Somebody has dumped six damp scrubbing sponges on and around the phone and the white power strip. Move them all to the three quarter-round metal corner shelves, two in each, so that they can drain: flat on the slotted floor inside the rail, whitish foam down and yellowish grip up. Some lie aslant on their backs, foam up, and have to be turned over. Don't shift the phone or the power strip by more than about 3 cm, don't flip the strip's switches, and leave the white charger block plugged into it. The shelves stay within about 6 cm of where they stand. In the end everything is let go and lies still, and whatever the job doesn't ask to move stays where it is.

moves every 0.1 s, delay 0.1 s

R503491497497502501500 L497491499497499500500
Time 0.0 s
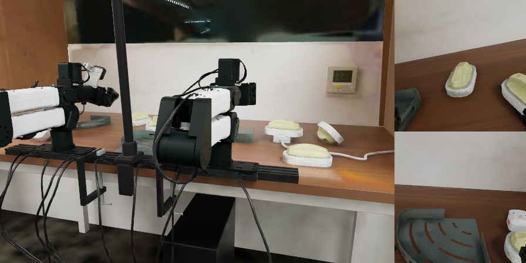C513 R531527502522505597598497478088 L415530538532506595592522468088

R507482493494504503500 L494482498494497499500
R514456485488509505500 L486455494489493498500
R519432478485513507500 L479431491485489496500
R521417473483516508500 L473416488483485494500
R522416470482518508500 L471413487482483494500
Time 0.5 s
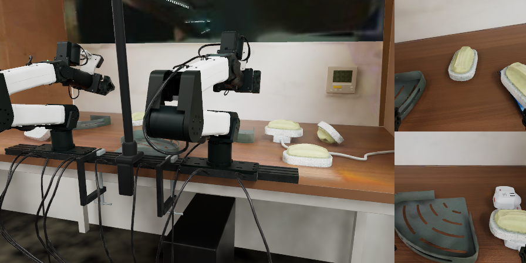C513 R536514494531533589595501467088 L410517533525530592594515470088

R521422468482519509500 L471418484481482494500
R520426467481520510500 L471422483481481494500
R516435467482519510500 L473430482483481494500
R514441469483518509500 L475437483484481494500
R511457476488515506500 L482454488489485496500
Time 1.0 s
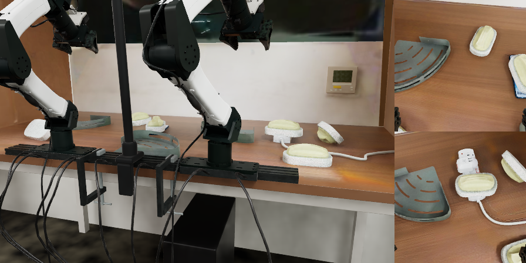C513 R540490480539565565584502447088 L400491524508557581599504487088

R510468484492511503500 L487466494494488497500
R507483491496507501500 L491483497497492498500
R506489496499505499500 L494489500500495499500
R504494498500503499500 L496495501500497499500
R503496498 L497496501
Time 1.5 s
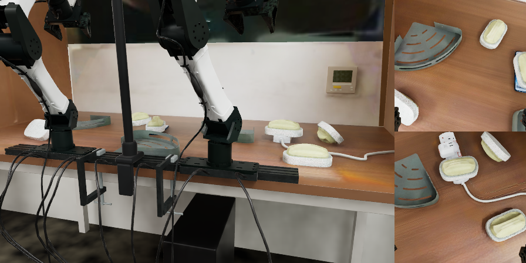C513 R542481475542573554578501438088 L396481521501564577600500498088

R502496499 L498496501
R502496499 L500496502
R502496499 L501496502
R502496499 L501497502
R502497499 L501497501
R502497499 L501497501
R502497499 L501497501
R502497499 L501497501
R502497499 L501496501
R502497499 L501497501
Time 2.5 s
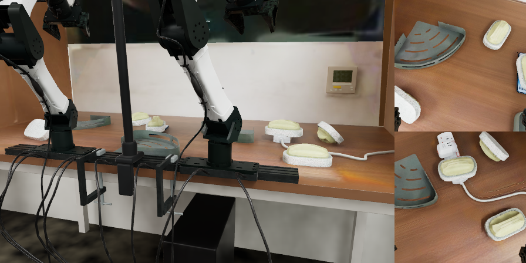C513 R542481475542574553578501437088 L395481521499564576600500501088

R502497499 L501498501
R502497499
R502497499
R501497500
R501497500
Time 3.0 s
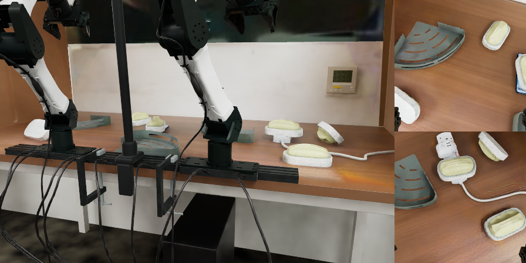C513 R542481475542574553577501437088 L395480521500564577600499501088

R501497500
R501497499
R501497499
R501497500
R507498506500505503464 L497507507496496500464
R514500512500509507464 L493513515492491500464
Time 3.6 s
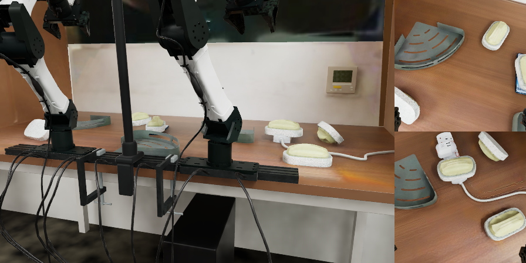C513 R543481475543574553577501436078 L395480521500565576600499501079

R528507528500519516484 L483531530481479499483
R539514541500528523500 L474546542473469499500
R546524552499537526500 L465559546469459502500
R547530556499542527500 L459565544469454506500
R545535555499546523500 L453567534471451513500
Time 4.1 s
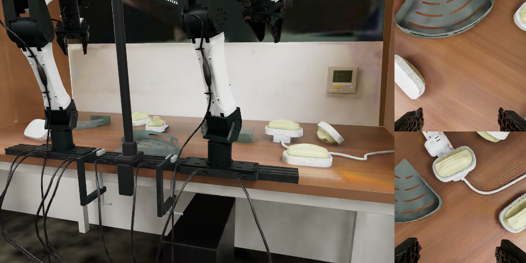C513 R556488490533587537555514418052 L390498537484587546596504526053

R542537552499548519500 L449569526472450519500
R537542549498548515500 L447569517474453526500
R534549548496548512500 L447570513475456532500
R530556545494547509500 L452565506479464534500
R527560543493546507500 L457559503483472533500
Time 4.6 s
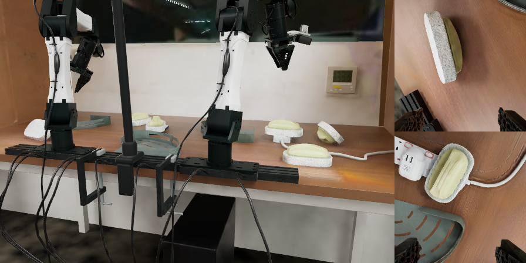C513 R572510512520597512499513401052 L374531548454587483565547560053

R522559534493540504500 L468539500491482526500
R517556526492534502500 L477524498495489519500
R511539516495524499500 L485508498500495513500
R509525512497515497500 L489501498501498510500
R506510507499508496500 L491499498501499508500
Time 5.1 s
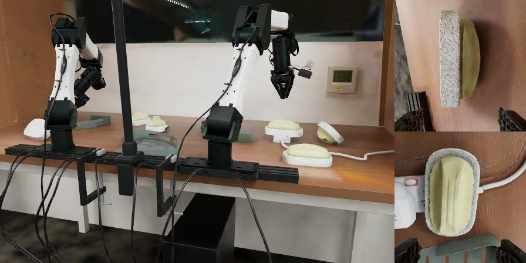C513 R578534523512599493457499410052 L366546549442572461541567562053

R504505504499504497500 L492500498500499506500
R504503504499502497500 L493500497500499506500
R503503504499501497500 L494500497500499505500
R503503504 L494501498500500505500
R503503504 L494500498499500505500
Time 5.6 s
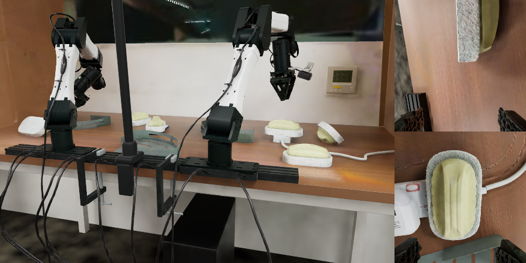C513 R579535523512599493452499412052 L365546549441571461539567563053

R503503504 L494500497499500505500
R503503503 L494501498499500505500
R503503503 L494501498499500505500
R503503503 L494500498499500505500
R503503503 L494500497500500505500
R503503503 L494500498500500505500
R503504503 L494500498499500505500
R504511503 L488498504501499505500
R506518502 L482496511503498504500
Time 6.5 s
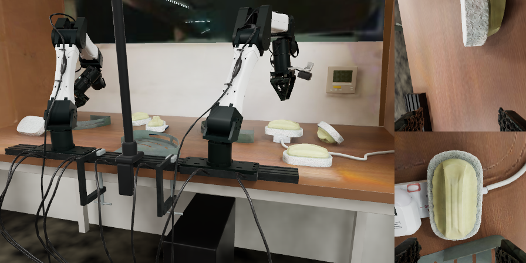C513 R579535524513599493452500412052 L365546549441571461539567563053

R507533497497500499500 L466490527508496504500
R509541494497500499500 L454484539511496503500
R508541492497499499500 L450487539509497502500
R509537490497499499500 L453494532505498502500
R508528491497499498500 L469503519499500501500
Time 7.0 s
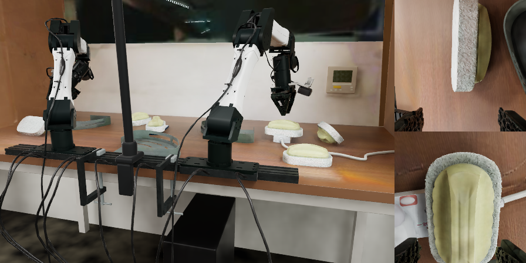C513 R581550525513599493452501412052 L351542562445577467533557575053

R507523492498499498500 L482509508495501500500
R506516493498499498500 L492507502495502501500
R506511493497499499500 L495503501497502502500
R506505495 L495500500498501502500
R505504496 L495499500
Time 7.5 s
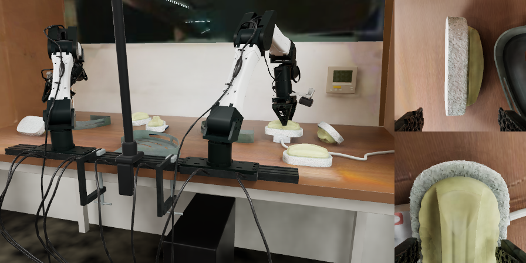C513 R582557524513599493452500412052 L346545566447577465535557574053

R505504497 L496499499
R505504497 L496500498498500502500
R505504497 L496500498498500502500
R505504497 L496501499
R505504497 L496501499
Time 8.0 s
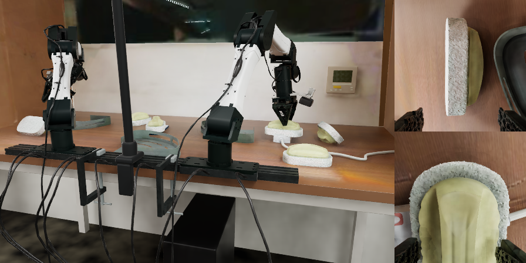C513 R582557523513599493452500412052 L346544566446577466535557574053

R504504497 L496501499
R503504498 L496501499
R502503498 L496501499
R501503499 L496500498
R501503499 L496500498
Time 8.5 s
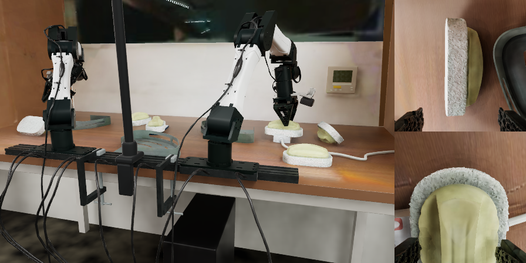C513 R583557523514599492453500412052 L346545566447577465535558574053

R501503499 L496500499
R501503499 L496500499
R501503499 L496500499
R500502499 L496500499
L496499499
L496499499
L497499499
L497498499
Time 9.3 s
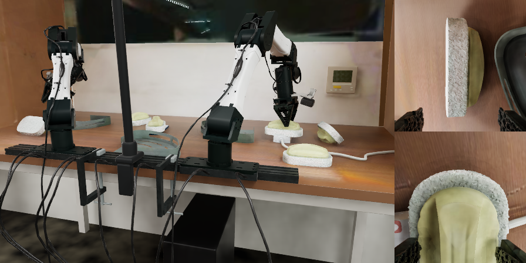C513 R583558523514599491453499412052 L345545566446577465535558573053

L498499499
L497499499
L498499499
L498499499
L498499499
L498499499
L498499499
L498499499
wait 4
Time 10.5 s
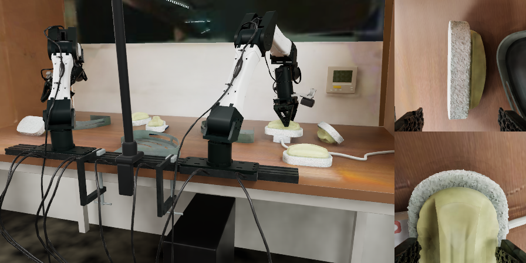C513 R583558523514599491453499412052 L345545566445576465534559573053

R500500500500500500460
R500500500500500500460
R500500500500500500476
R500500500500500500492
hold
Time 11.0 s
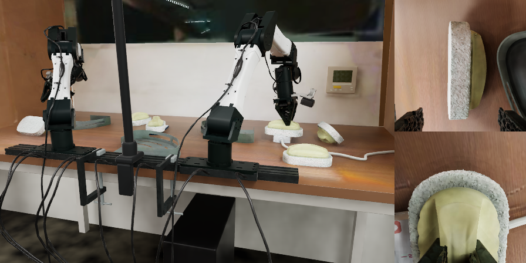C513 R583558523514599491453499412012 L345545566445576464534559573053

hold
hold
R500496500 L496506498
R500491500 L491511495
R500476501 L483520490500499500500
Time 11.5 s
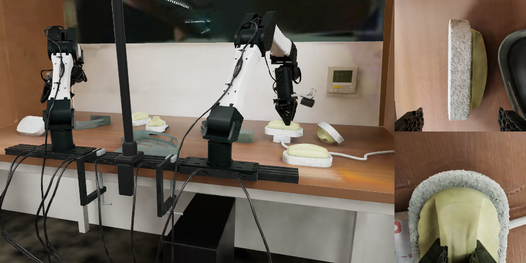C513 R583558523514599491453499412012 L344547565445575464534560573053

R500460502 L477524485
R495450512503496498490 L476522484
R488448519505493497490 L478516484499501500500
R482460522504491497504 L483507490
R478471523504489497500 L486503493
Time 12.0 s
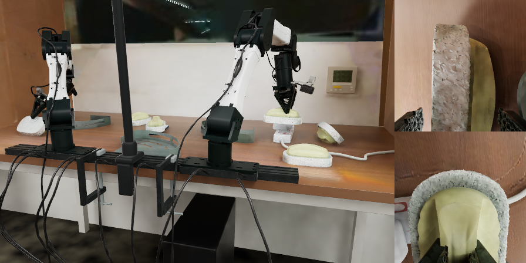C513 R581546523513599489455496411012 L335561558447575460532561572053

R485481516504492498490 L491498497502502501500
R493485509503496498490 L494496499503502500500
R498485505503498498504 L498493502503502500500
R499485504503499498500 L499492503503502499500
R499485504503499498490 L500491503503501499500
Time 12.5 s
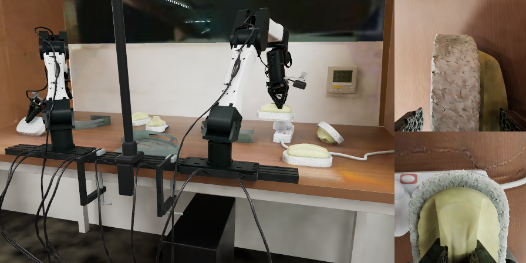C513 R576544527514599491461497408012 L332564556446574460532562571053

R499485504503499498490 L500491504503501500500
R499485505503499498504 L501491504503501500500
R499485505503499498500 L501491504503501500500
R499487505503499498490 L500491504503501500500
R498489503503499499490 L500491504504501500500
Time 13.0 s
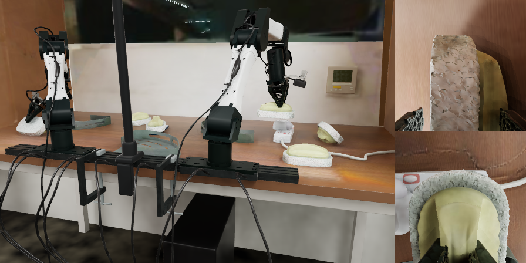C513 R576542527515599491461497408012 L332564556446574460533562571053

R498490504503499499504 L501491504504501500500
R499491503503499499500 L501491503503500500500
R499490503503499499490 L501491504503500500500
R499491503503499499490 L500491504504500500500
R499490503503499499504 L500492505504500500500
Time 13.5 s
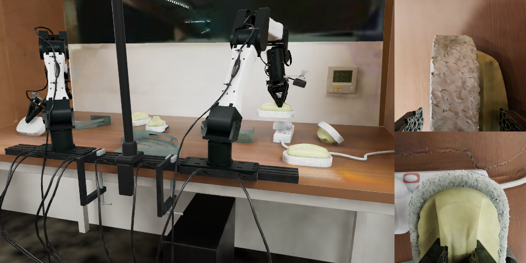C513 R576542527515599491461497408012 L332564556446574460533562571053

R499491503503499499500 L500491505504500500500
R499491503503499499490 L500491504503500500500
R499490503503499499490 L500491504504500500500
R499491503503499499504 L500491505504500500500
R499491503503499499500 L500491505504500500500
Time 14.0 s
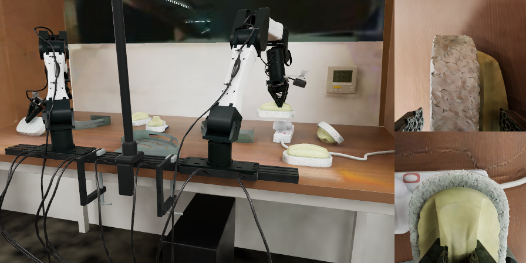C513 R576542527515599491461497408012 L332564556446574460533562571053

R499491503503499499490 L500491504504500500500
R499491503 L500487507505501500500
R499491503503499499504 L501483508507501500500
R499491503 L501484508507501500500
R499491503502499499490 L501484508506501500500
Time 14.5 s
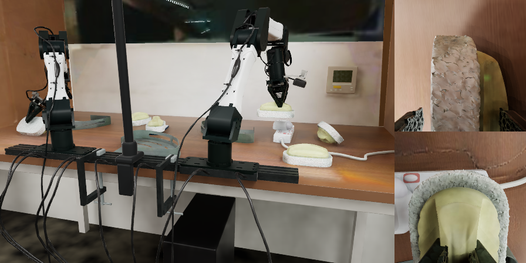C513 R576542527515599491462497408012 L332564556446574461533562571053

R499491503 L501491505504500499500
R499491503503499499504 L501496502502500499500
R498492503 L501496503
R498492502502499499490 L501496503
R498492502 L501496503
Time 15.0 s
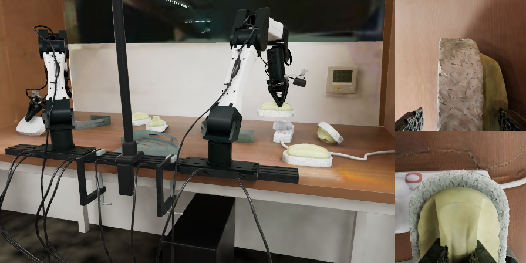C513 R576542527515599492462498408012 L332563556446574461533561572053

R498492502502499499504 L501496503
R498492502 L501496503
R499492502502499499490 L501496503
R499493502 L501496503
R500493501502500499504 L501495503
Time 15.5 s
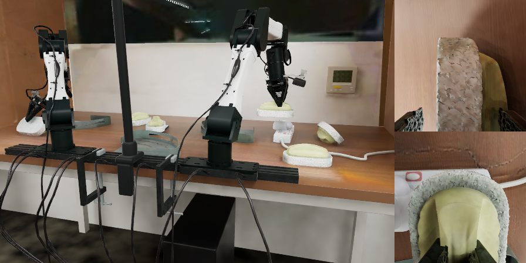C513 R576542528515599492462498407012 L332563556446575462533561572053

R500493501 L500495503
R500493501502500499490 L500495503
R500493501 L499495503
R500493501502500499504 L499495503
R500493501 L499494503
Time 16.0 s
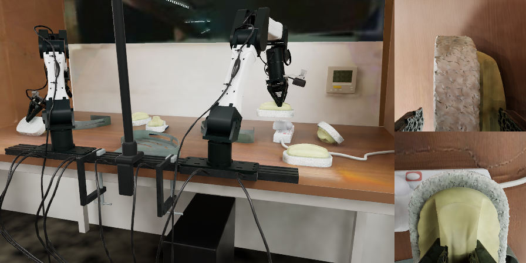C513 R576542528515599492462498407012 L332563556447575462533560572053

R500493501502500499490 L499494502
R500495501 L499495503
R500498501501500500504 L499495503
L499495502
R500500501500500500490 L499494502
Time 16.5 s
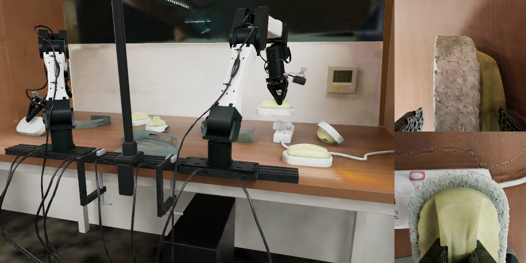C513 R576540528516598493462500407012 L332563556447575462534560572053

L499495502
R500500501500500500504 L499494502501500501460
L499495502501500501460
R500501500500500501490 L499495503502500501481
L500495503502500501491
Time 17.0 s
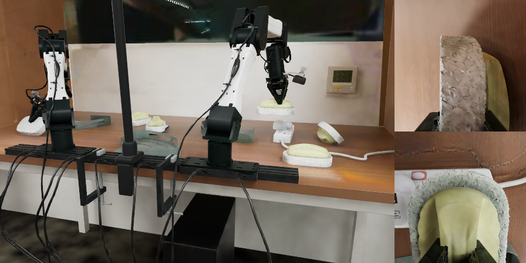C513 R576539528516598494462500407012 L332563556446575462533561572021

R499502500500500501504 L500495503502500501491
R499502499 L500495503502500501492
R490501504500497501490 L500492503
R482501509500493501490 L500489503
R459499518499485501504 L499479503
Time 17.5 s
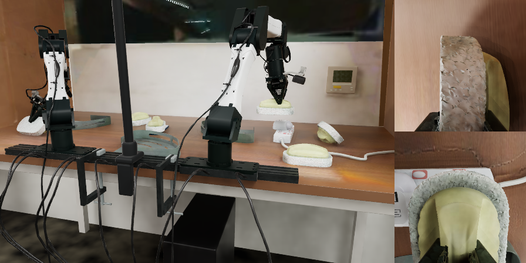C513 R575539529516598494464500407012 L332563556446575462533560572021

R441498524499478501500 L499469503
R425499525499472501490 L500455509506499501490
R418502522498470501490 L501446513511498501490
R417504515497469501504 L505449521520496500490
R417506512498469501500 L509455526526494498490
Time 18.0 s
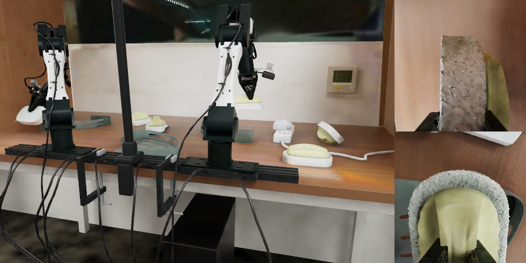C513 R547536540518598500497501400012 L332550558448577464534557575021

R417507504498469501490 L511471524524493497490
R417507499498469501490 L511483522521494496490
R416508491497468501504 L508494514513495497490
R417509487498468501500 L505497510508497498490
R418511479497468500490 L503496506505498500490
